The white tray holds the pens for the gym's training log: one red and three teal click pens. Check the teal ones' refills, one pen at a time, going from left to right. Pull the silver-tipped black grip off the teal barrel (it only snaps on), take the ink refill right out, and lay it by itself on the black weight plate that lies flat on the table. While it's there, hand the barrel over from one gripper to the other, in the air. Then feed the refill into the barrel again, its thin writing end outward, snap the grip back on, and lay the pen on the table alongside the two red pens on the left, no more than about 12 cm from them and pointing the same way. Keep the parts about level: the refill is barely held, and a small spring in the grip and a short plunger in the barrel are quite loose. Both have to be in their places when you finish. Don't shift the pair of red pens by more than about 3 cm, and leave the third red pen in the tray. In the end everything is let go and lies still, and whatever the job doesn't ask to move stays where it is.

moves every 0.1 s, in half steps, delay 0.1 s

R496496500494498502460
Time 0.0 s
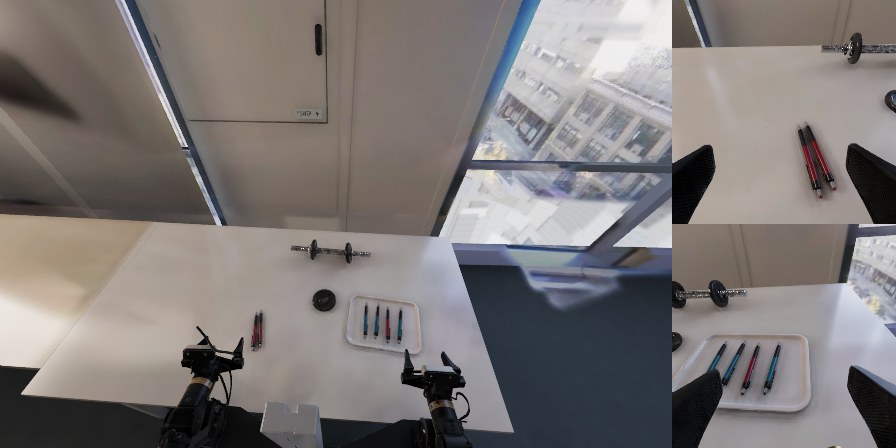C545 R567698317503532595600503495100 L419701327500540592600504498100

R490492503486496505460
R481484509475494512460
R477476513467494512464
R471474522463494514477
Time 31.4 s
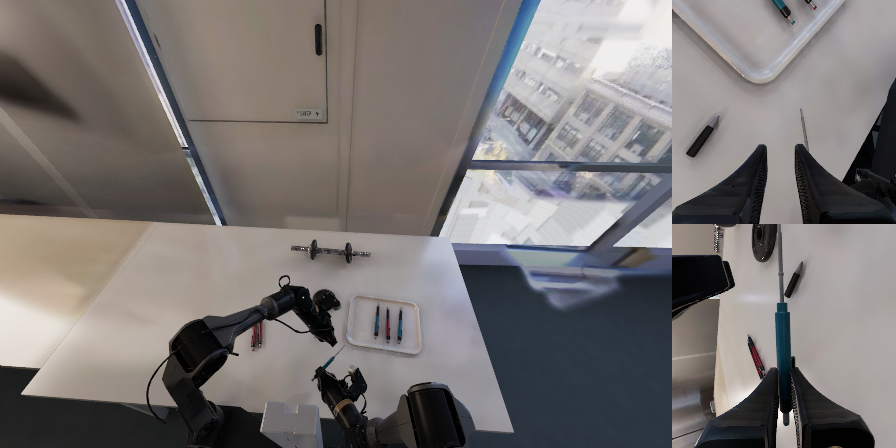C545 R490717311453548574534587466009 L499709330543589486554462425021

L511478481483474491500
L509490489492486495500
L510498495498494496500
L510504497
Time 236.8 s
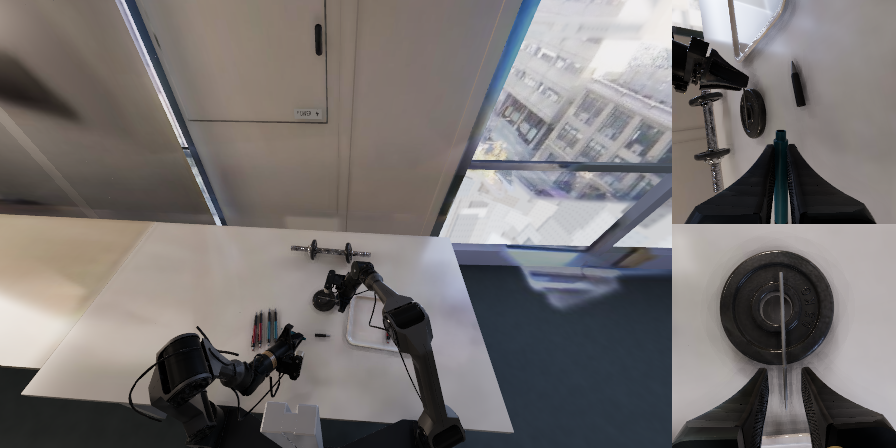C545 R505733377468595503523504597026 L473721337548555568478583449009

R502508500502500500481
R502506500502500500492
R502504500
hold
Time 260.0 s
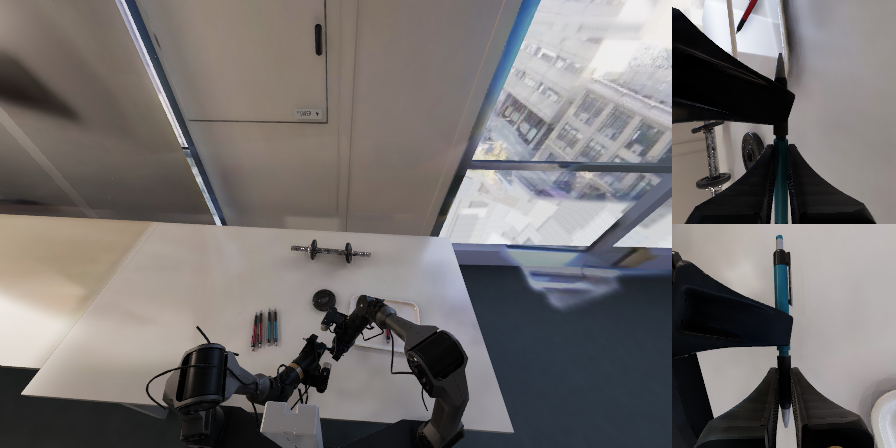C545 R500721325455587478535540584009 L493721329549554569479583449009

R492494504 L513496491
R496496502502500500492 L508498496500504500492
R498498500 L502498498500502500492
R500498500500498498492 L500498500
R502498498 L496498502502500502492
R504500496500498496492 L490498505
R506500498 L488500505502498504492
R506500498 L488500505
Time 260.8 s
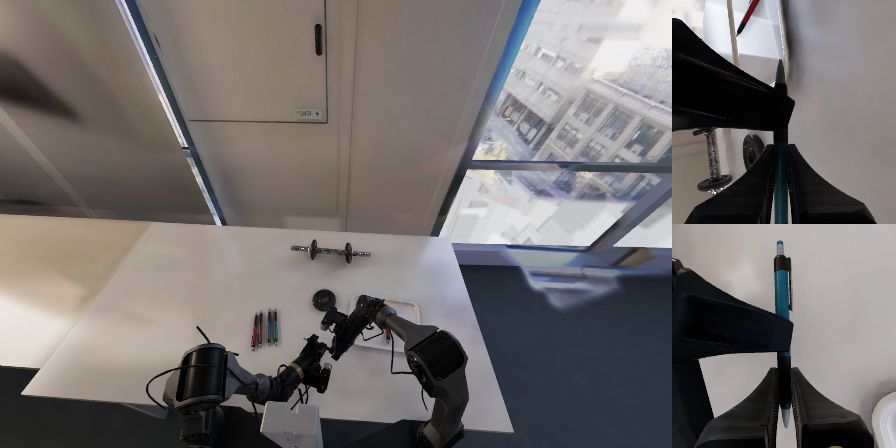C545 R500721325455587478536540584009 L492721329549554569479584449009

R506500498 L490498505
R506500498 L490500505
R506500498 L490500505
R506500498 L490498505
R506500498 L490500503
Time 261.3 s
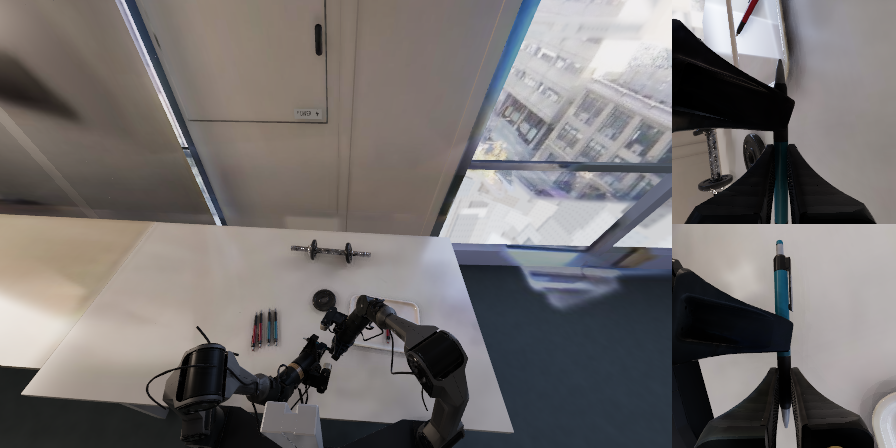C545 R500721325455587478536540584009 L492721329549554569478584450009

R506500498 L490500503
R506502498 L492500502
R506502498 L492502502
R506502498 L494502502
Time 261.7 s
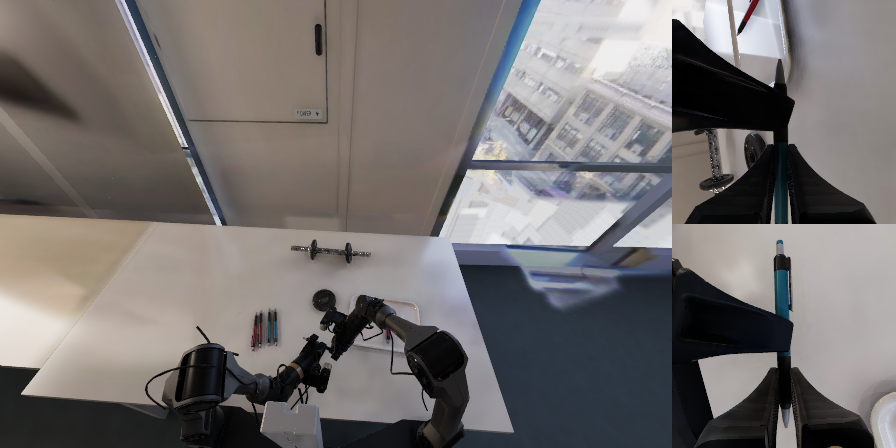C545 R500721326456587478536539585009 L492721329549554569478584450009

R506502498 L494502502
R504502496 L494502502
R504502496 L494502500
R504504496 L496502500
R504504496 L496502500
R504502496 L496502500
R504502496
R504502496
R504502496
R504502496498498498522
R504502498498498498522
R502502498500500498516
R498502504 L504496502
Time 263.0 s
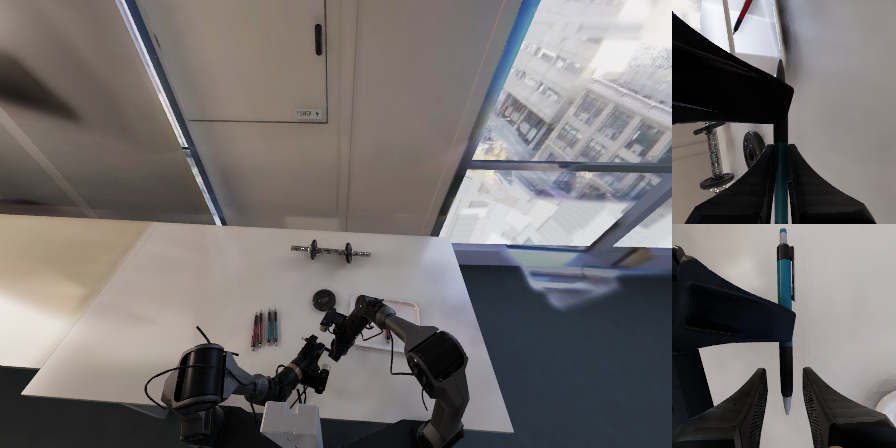C545 R500720324457587476534540585029 L491722329548554569476584451009

R496502506 L506496504
R498502506 L506496502
R498502506 L506496502
R502496506 L506496502
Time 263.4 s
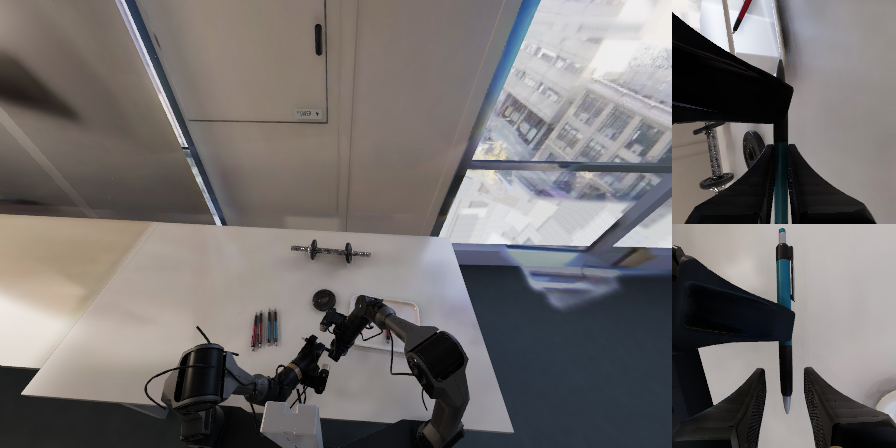C545 R500721325457587477535539585030 L491722329548555569476584450009

R504490506 L506496502
R510480505 L477504515492490499492
R514472507 L450510529484480499492
R515470509 L438512532480478499492
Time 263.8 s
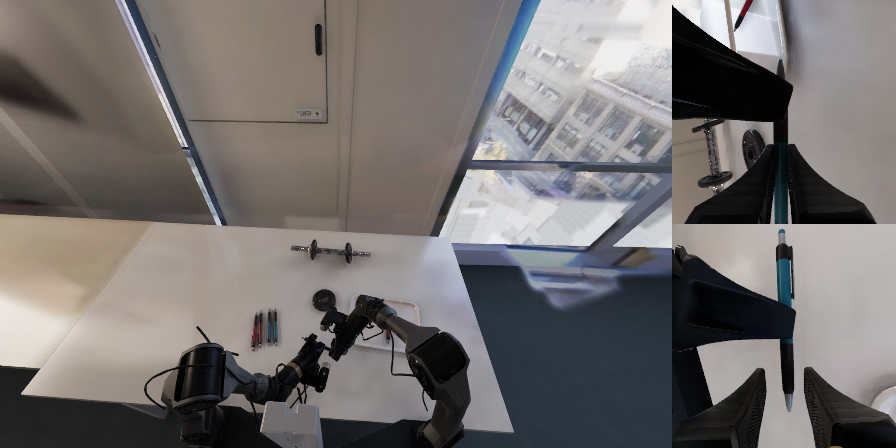C545 R501719325457588478536539585030 L489722331545556569480582446009

R510476507 L430512538478478499492
R508482505500500502500 L429510545478478499492
R506486504 L429508549478478499492
R504488504 L450506531486488501492
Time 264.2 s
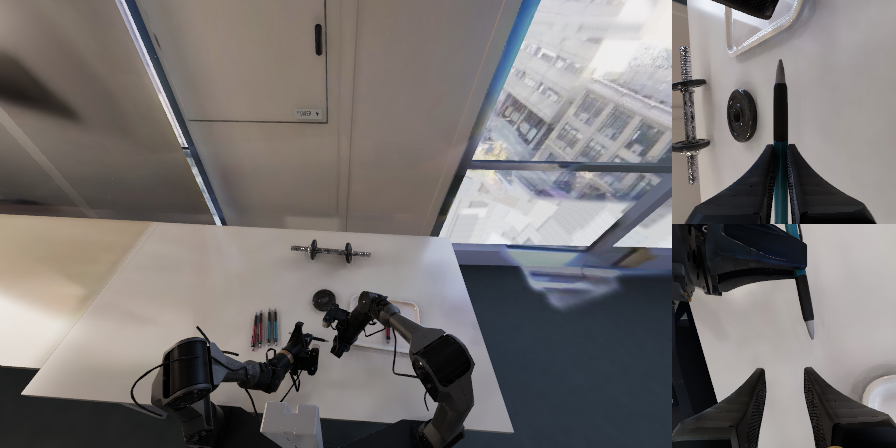C545 R502716326457588479536539585030 L477723339535564568492575434009

R502492502500500504500 L450504527486488501492
R500494502 L442500532484486501492
R500494502502500504500 L428500541480482499492
R498496500 L450498527486488499492
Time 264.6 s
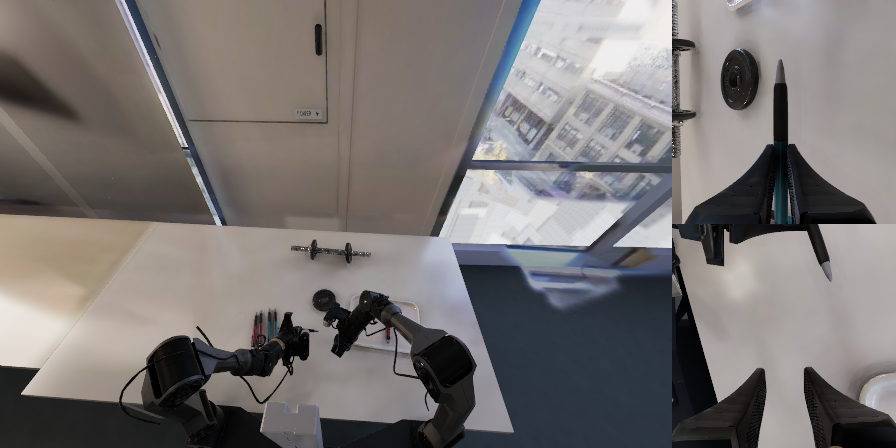C545 R503715326456587479535538585030 L467724345528571565500568427009

L452496527486488499492
R498502498502500502500 L444496530486484497492
R498504498 L430496536482480497492
R498504500 L449496525488488499492
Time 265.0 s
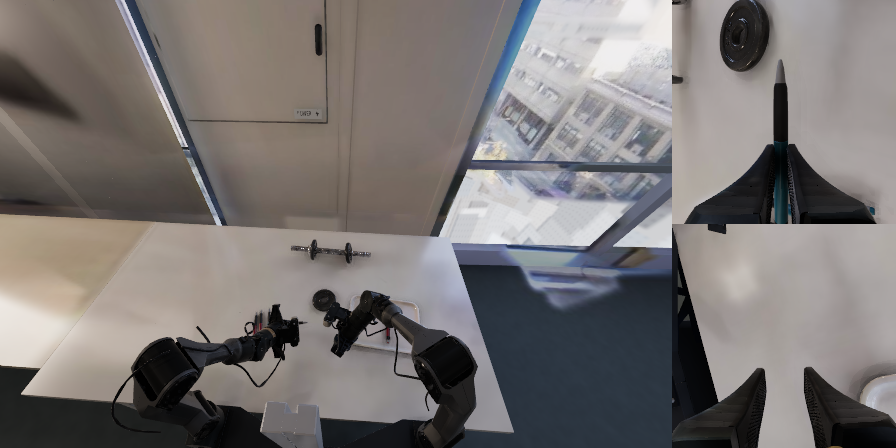C545 R502715326455587479535538586030 L457723350522576561510561421009

R496504500504502502500 L447498521486486497492
R494504498 L439498522484480497492
R494506498 L437498522482478497492
R494506496504500502500 L443500520480474495492
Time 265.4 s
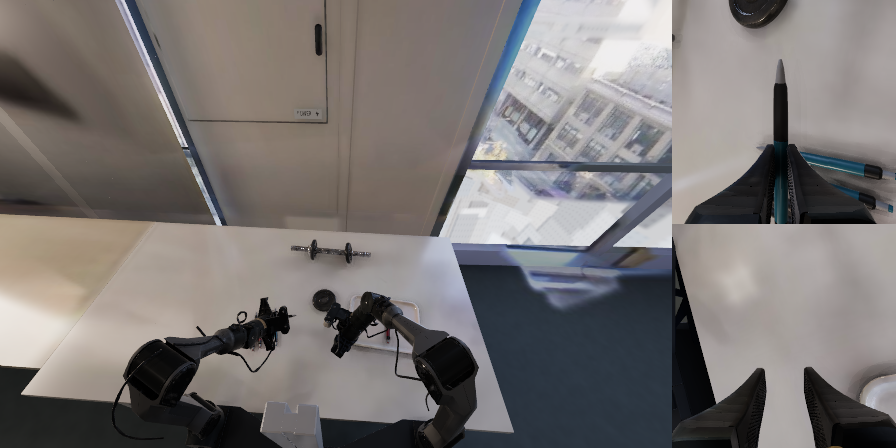C545 R502715326454587481536537586030 L448723354517581556521553418009

R496506494506500502500 L445502517478468493492
R498504494 L457504513475464492492
R498504494506500502500 L466508508473462492492
R502504496 L480508505473458492492
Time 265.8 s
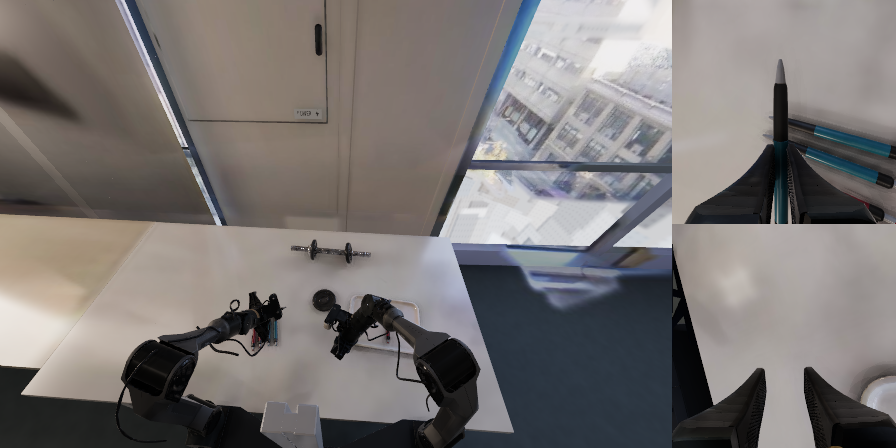C545 R502716326454587483536536586030 L441723357511587549541541418009

R504504496504500504500 L486506505476458494492
R506502496 L494504502476456494492
R508500498504500504500 L502502502478458493492
R512500499506502502500 L510502497479458491492
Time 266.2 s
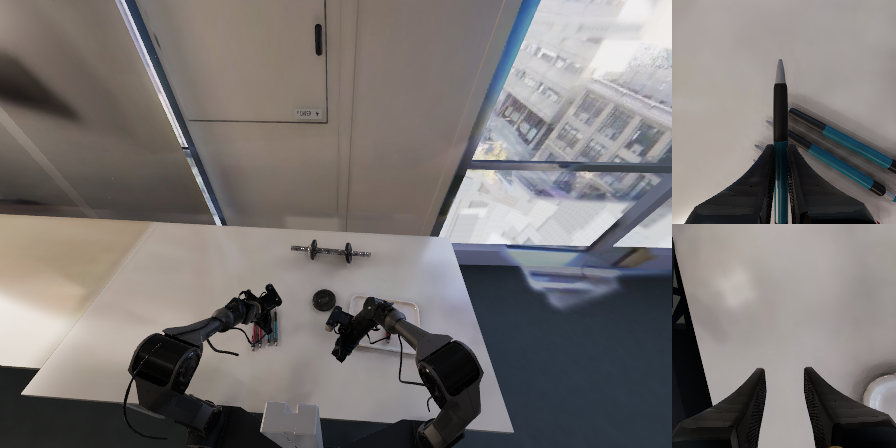C545 R503716325452586484535535587030 L440723359504592539563529428009

R514500499506502502500 L514502495479456491492
R514500499506502502500 L515504491481456491492
R516500497506502502500 L515504489483456491491
R516500497506502502500 L517504487485456491492
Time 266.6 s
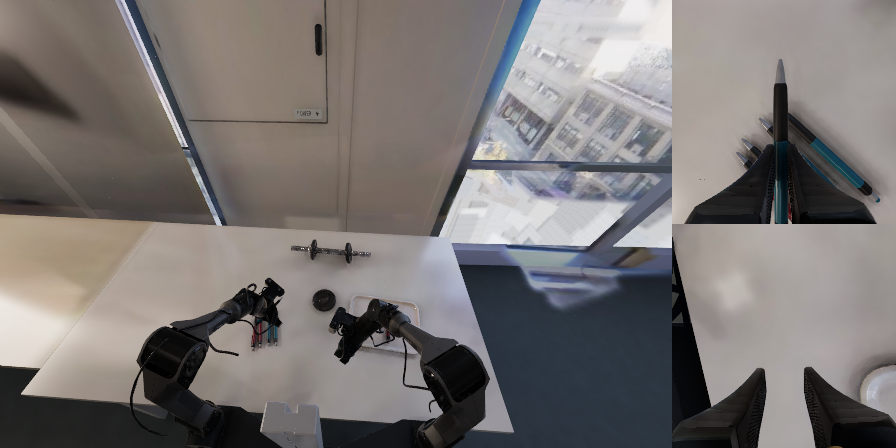C545 R506716324451586487535533588030 L443722358500595531582518445009

R518500499 L519504487486454493492
R516500499504502502500 L523504487488454493492
R518500497506502502500 L523502489488454493492
R516500497506502502500 L523502489490454493492
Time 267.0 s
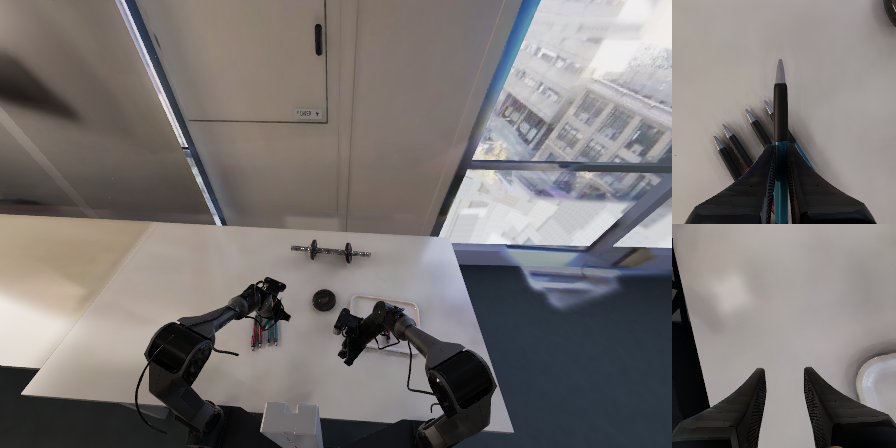C545 R509716323450586489535531588030 L447722357498597525594510469009

R516500497 L523500489492454493492
R516500497506502500500 L525502488492454493492
R516502497 L527504490492454493492
R516502497506502500500 L525510490492452493492
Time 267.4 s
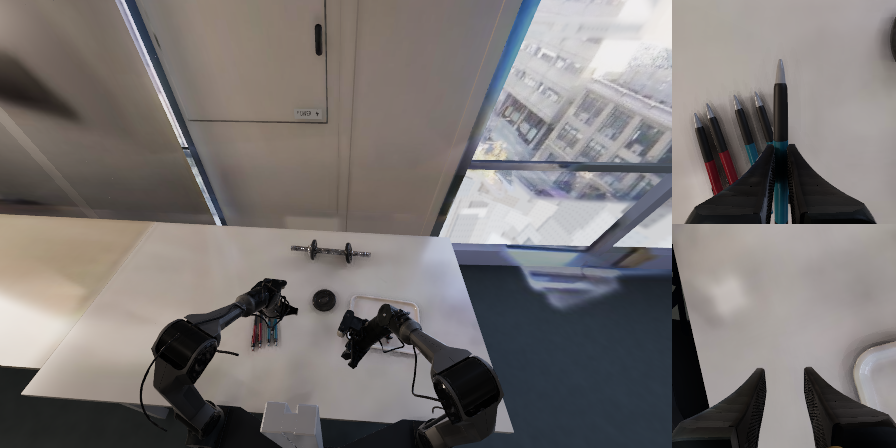C545 R511715323450586492535529589030 L452722356497598520600504495009

R516502497 L521514489494454494492
R510502499 L513512491494468496492
R506502500 L506514494496484500492
R504502502502502502500 L502516496
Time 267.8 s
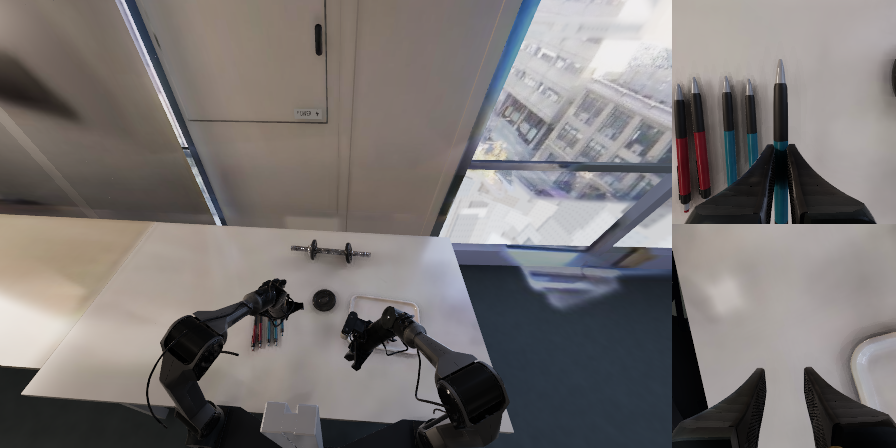C545 R513715322450586493536528589030 L455723356496598518599501516009

R504502502 L500520496
R506502502504502500500 L498522496
R504500500 L498524496
L498520496
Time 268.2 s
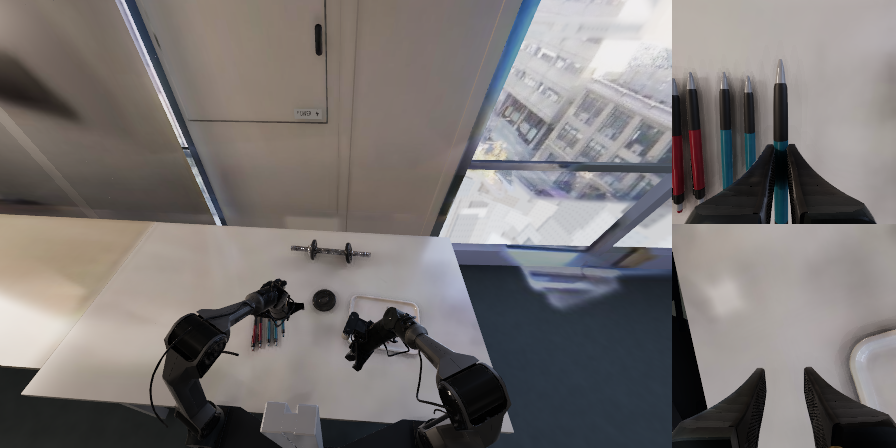C545 R514715322449586495536527589030 L455725356496598517598501518009

L498514496
R502504500 L498510496
R502504500 L496508496
L496508496
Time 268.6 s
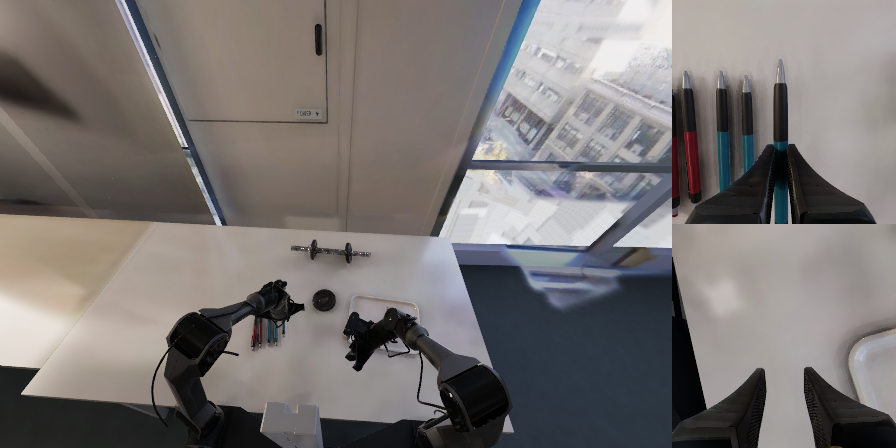C545 R514715322449586495536526589030 L455726356496598517598501518009

L496508496
L498506496
L498504498
L500502498
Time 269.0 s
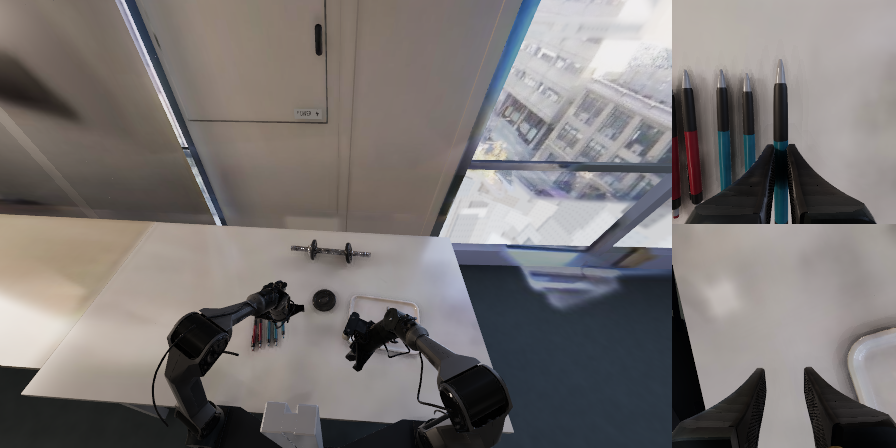C545 R514715322449586496537526589030 L455727355495598517598502517009

L500500500
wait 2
L500514498
L500526496
L500526496500498498492
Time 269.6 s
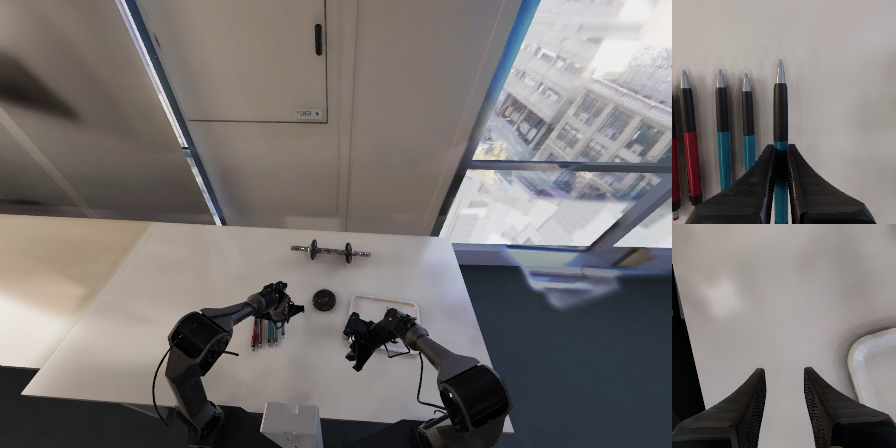C545 R514715322449586495536526589030 L455729355495598517599502516009

L500524498
L500520500
L500520500
L500518500
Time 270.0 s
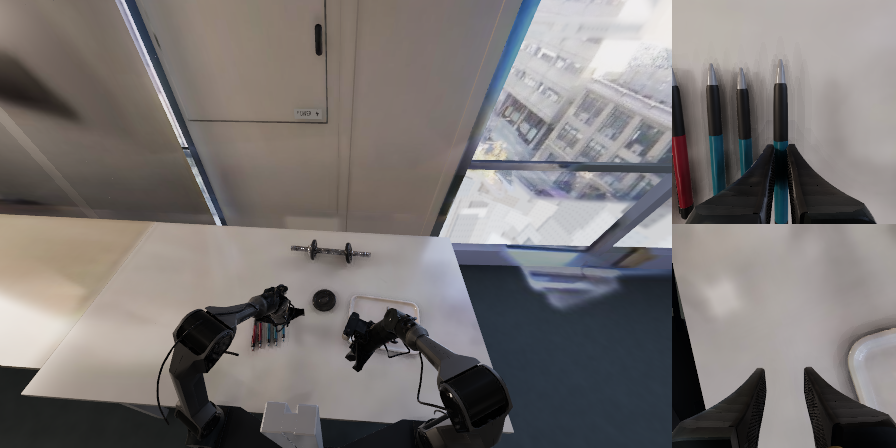C545 R514715322449586495536526589030 L455733354495599517599502516009

L500516500
L500514502
L500512502
L500510500
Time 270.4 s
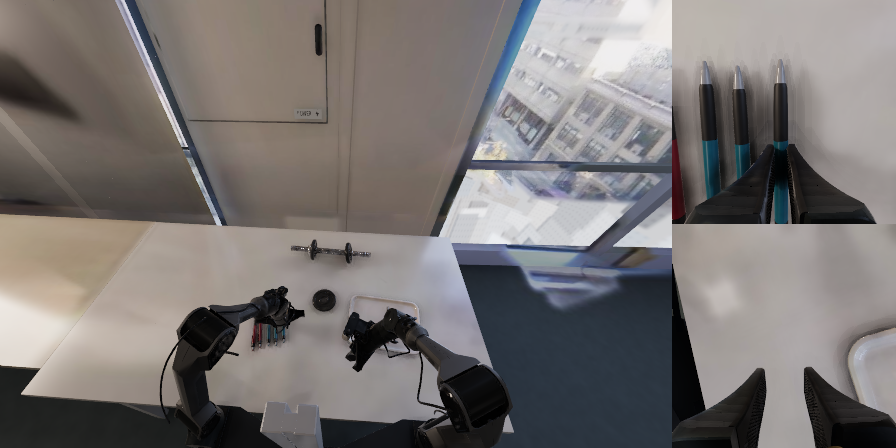C545 R514715322449586495536526589030 L455735354495599517599502516009

L500506500
hold
hold
hold
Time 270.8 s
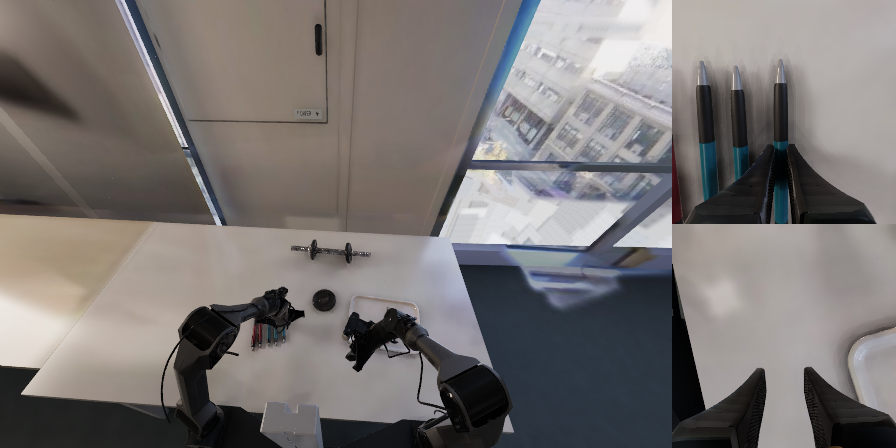C545 R514715322449586495536526589030 L455736355495598517599502517009

L500502500500498500514
L500502500500498500513
L500502500500500500510
hold
hold
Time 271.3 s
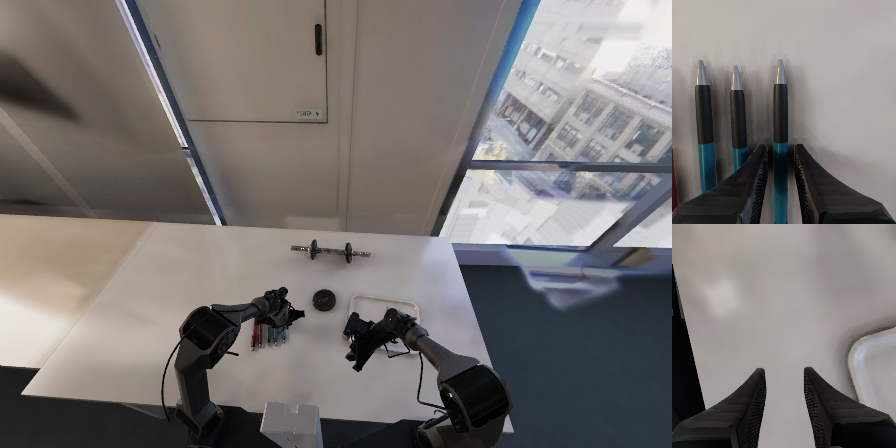C545 R514715322449586495536526589030 L455736355495598517598502517021

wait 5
L500480498
L500460496
L501438486508500501500
L505422478516498503500
L504428476520498505500
L498440476522496505500
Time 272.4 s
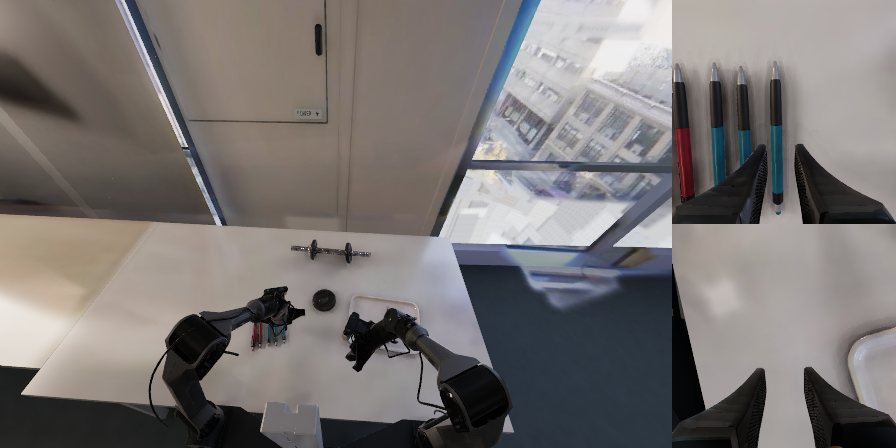C545 R514715322449586495536526589030 L456725352495597525599501516021

L495464484514496505500
L494480492508496503500
L494490498
L494494498
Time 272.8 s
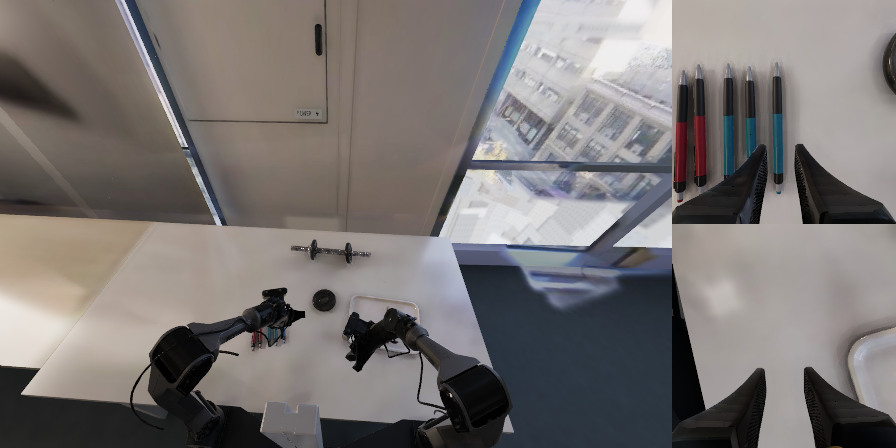C545 R514715322449586495536526589030 L456722351493595531599502516021

L496494498
L496494498
L498494498
L498496500
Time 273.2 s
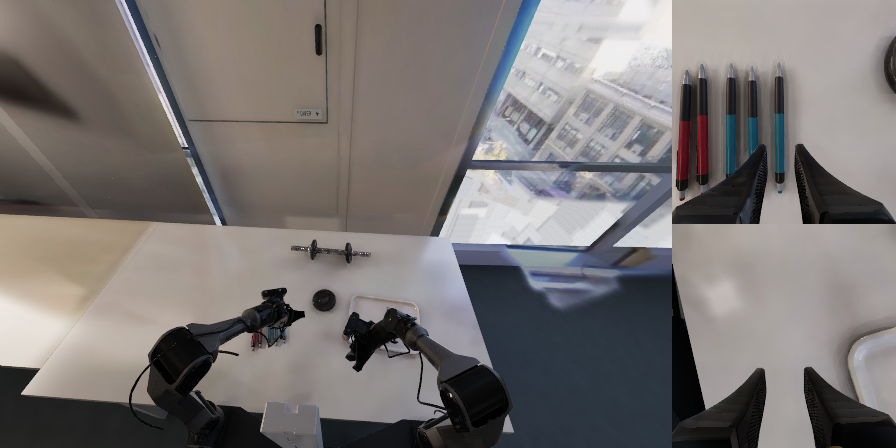C545 R514715322449586495536526589030 L456721350493595531599502517021

hold
hold
hold
hold
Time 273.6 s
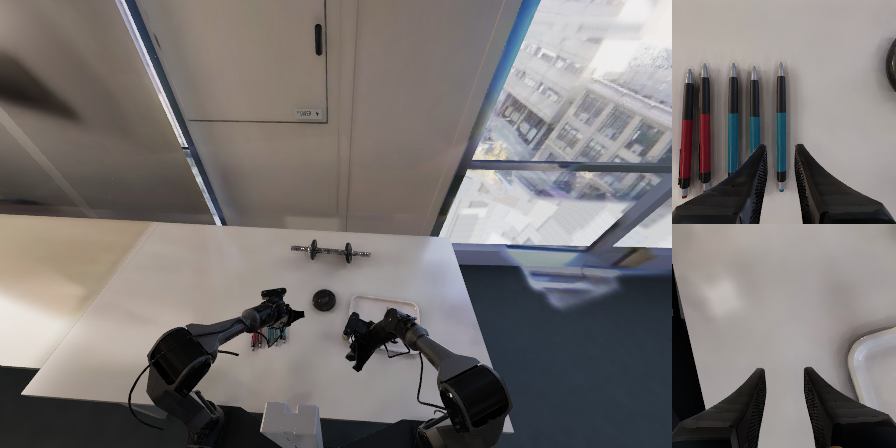C545 R514715322449586495536526589030 L455721350493595531598502517021

hold
hold
hold
hold
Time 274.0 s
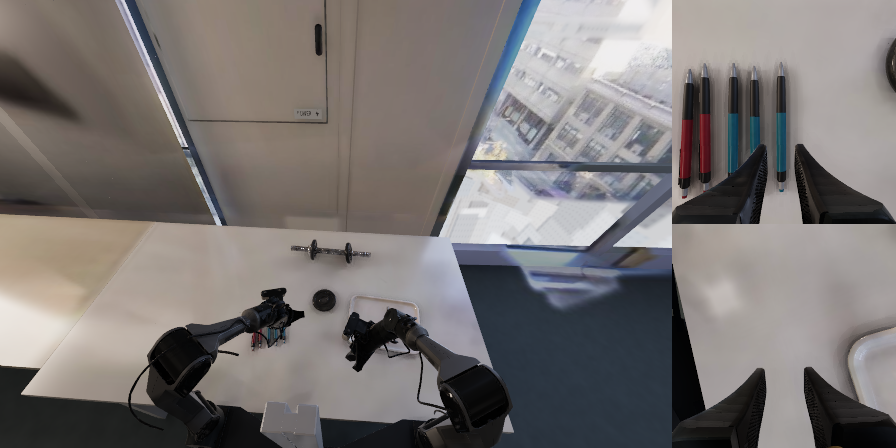C545 R514715322449586495536526589030 L455721350493595531598502517021

hold
hold
hold
hold
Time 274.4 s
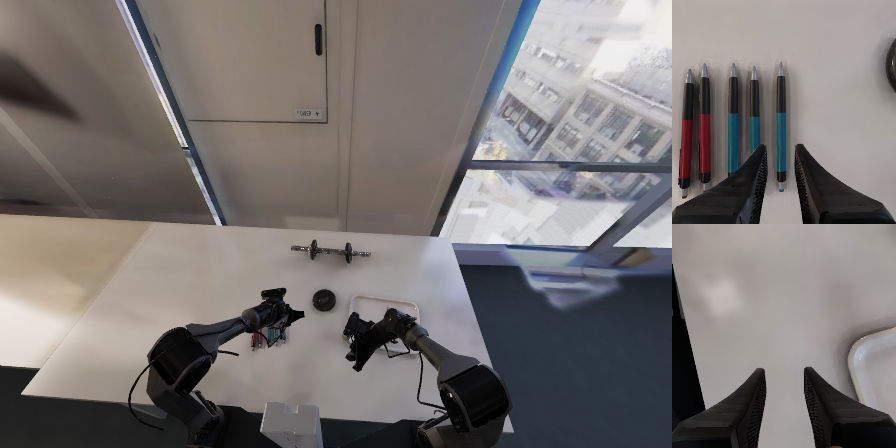C545 R514715322449586495536526589030 L455721350493595531598502517021

hold
hold
hold
hold
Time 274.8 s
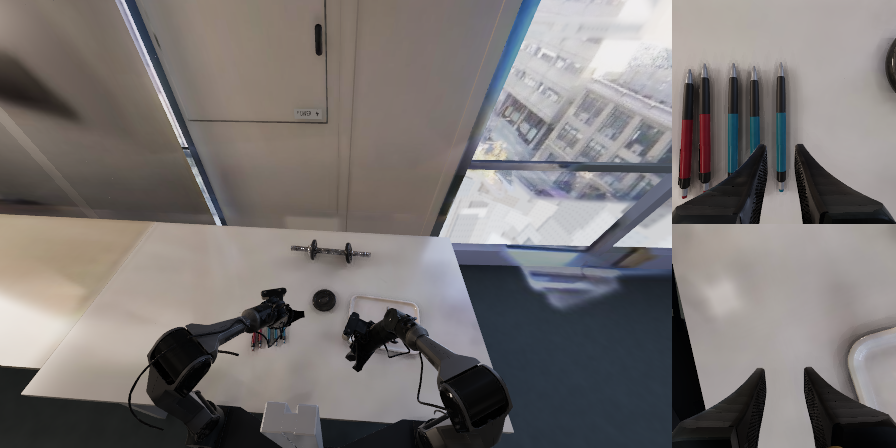C545 R514715322449586495536526589030 L456721350493595531598502517021

done
